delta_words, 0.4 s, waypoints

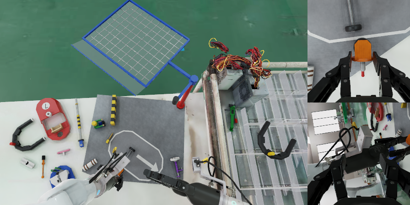R 5 683 -11, -92 20 34, 15 97 -17, 60. L -126 875 -10, 14 98 14, 74 -1 -67, 38. Camera 918, 4 94 34, 100 -4 0

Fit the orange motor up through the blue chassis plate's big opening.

R right 0 tipaway 0 close 1 L right 1 up 20 away 3 tipaway 0 close 38
